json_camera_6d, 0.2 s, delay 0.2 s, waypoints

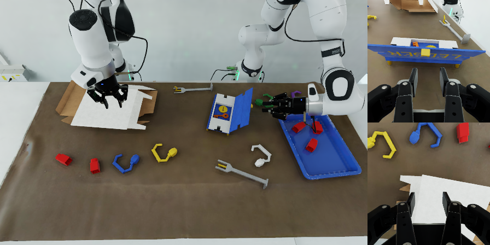R -268 -67 829, -3 58 81, -99 7 -9, 49. L 368 -70 982, -88 1 48, 27 -82 50, 35. Camera 876, 2 -58 -82
{"right": {"position": [-0.268, -0.067, 0.829], "rotation": [0.111, 0.809, -0.577, -0.993, 0.074, -0.088], "gripper": 0.049}, "left": {"position": [0.368, -0.070, 0.982], "rotation": [-0.400, -0.568, -0.719, 0.269, -0.823, 0.501], "gripper": 0.035}}

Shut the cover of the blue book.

{"right": {"position": [-0.268, -0.067, 0.829], "rotation": [0.103, 0.812, -0.575, -0.994, 0.071, -0.078], "gripper": 0.048}, "left": {"position": [0.361, -0.068, 0.981], "rotation": [-0.297, -0.615, -0.730, 0.265, -0.788, 0.556], "gripper": 0.036}}
